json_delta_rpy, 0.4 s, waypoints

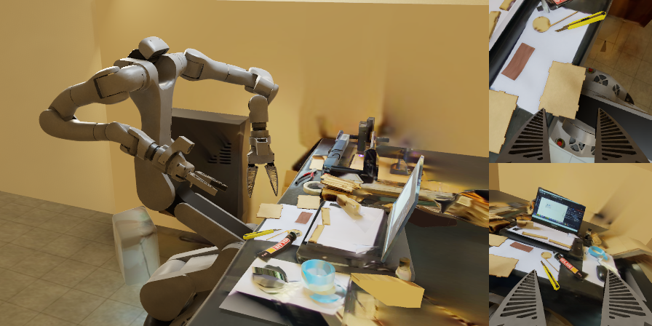R 358 -260 167, 92 -1 -40, 12 -95 30, 119. L 419 19 50, 15 -26 -95, -91 -41 -4, 89. Camera 958 -1669 818, -32 88 -34, 94 34 0

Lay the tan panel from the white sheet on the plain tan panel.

{"left": {"position": {"x": 38.0, "y": -29.9, "z": -5.0}, "rotation": {"roll": 11.0, "pitch": 6.7, "yaw": -11.9}}}
